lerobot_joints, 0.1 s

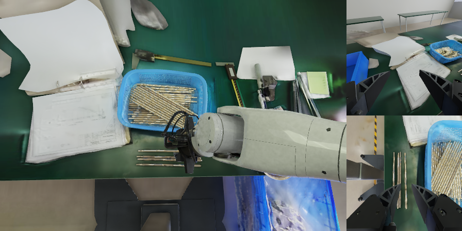R joints 13 -47 -52 -111 62 23 17, 324 -99 97, 1 37 -93, 100 -3 0, 27. L joints 103 -72 -141 -114 15 36 -82, 365 412 229, 76 -31 -57, -39 -92 -4, 80. Camera 242 -78 769, 26 -1 -96, -2 -100 0
{"right_j1.pos": 13.1, "right_j2.pos": -47.5, "right_j3.pos": -52.3, "right_j4.pos": -111.3, "right_j5.pos": 61.6, "right_j6.pos": 22.6, "right_j7.pos": 16.5, "right_grip.pos": 34, "left_j1.pos": 103.2, "left_j2.pos": -72.4, "left_j3.pos": -140.7, "left_j4.pos": -113.6, "left_j5.pos": 14.8, "left_j6.pos": 35.7, "left_j7.pos": -81.8, "left_grip.pos": 100}

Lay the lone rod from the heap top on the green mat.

{"right_j1.pos": 25.0, "right_j2.pos": -36.5, "right_j3.pos": -59.2, "right_j4.pos": -115.8, "right_j5.pos": 54.7, "right_j6.pos": 21.0, "right_j7.pos": 26.2, "right_grip.pos": 69, "left_j1.pos": 103.2, "left_j2.pos": -72.4, "left_j3.pos": -140.7, "left_j4.pos": -113.6, "left_j5.pos": 14.8, "left_j6.pos": 35.7, "left_j7.pos": -81.8, "left_grip.pos": 100}
